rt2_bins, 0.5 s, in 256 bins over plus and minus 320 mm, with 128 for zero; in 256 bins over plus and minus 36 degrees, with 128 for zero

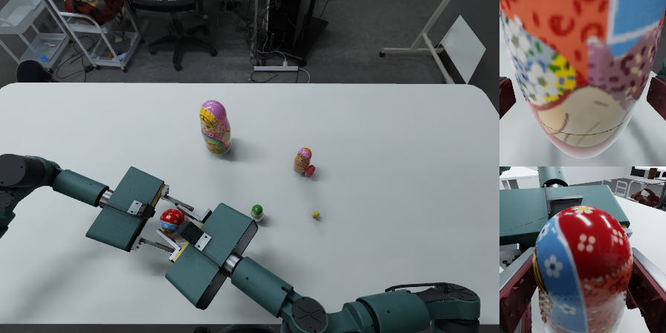R 473 144 138, 54 80 -26, 83 -56 0, 48. L 476 149 87, -31 -90 -31, -95 32 1, 82. Base. Head 0 62. Camera 352 0 589, 47 0 -88, 0 -100 0

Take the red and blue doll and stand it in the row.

0 128 128 128 128 128 128 247 127 126 128 128 128 128 14 128 128 128 128 128
